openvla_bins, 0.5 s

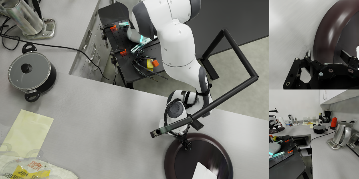R 249 285 927, 26 61 75, 54 55 -64, 87. Camera 1005, 0 -33 -95

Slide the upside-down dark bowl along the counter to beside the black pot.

128 128 128 128 128 128 255
